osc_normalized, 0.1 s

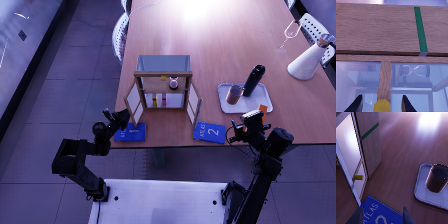R 258 -303 289, 87 35 -34, 37 -93 0, 37. L 382 197 140, 83 -56 -1, 1 -1 100, 38. Camera -100 -38 962, 51 3 -86, 3 -100 -2

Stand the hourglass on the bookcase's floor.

[0.033, 0.051, 0.040, 0.013, 0.026, -0.026, -0.42, -0.040, 0.026, -0.001, 0.000, 0.000, 0.000, 0.13]
